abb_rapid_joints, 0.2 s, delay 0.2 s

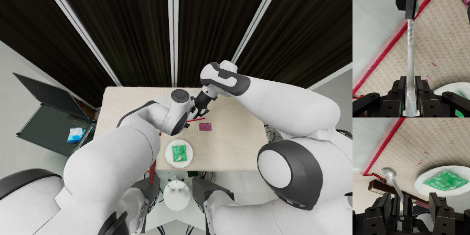R joints -15 26 23 -109 23 103 -5, 491 -78 158, -49 48 -73, -69 -72 0, 42. L joints -45 8 15 -136 -6 143 -34, 437 -6 125, -1 -2 -100, -60 -80 2, 10. Camera 197 10 866, 36 1 -93, 3 -100 0
T_ROB_R: MoveAbsJ [-15.4,26.3,23.2,-108.6,23.3,103.0,-4.8], vmax, fine, tool0;
T_ROB_R: g_MoveTo 42.2;
T_ROB_L: MoveAbsJ [-45.3,7.6,15.0,-135.8,-5.6,143.2,-34.0], vmax, fine, tool0;
T_ROB_L: g_MoveTo 10.2;

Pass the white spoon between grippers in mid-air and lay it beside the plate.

T_ROB_R: g_MoveTo 42.3;
T_ROB_L: MoveAbsJ [-46.3,7.8,14.2,-134.5,-3.2,142.2,-32.1], vmax, fine, tool0;
T_ROB_L: g_MoveTo 0.0;
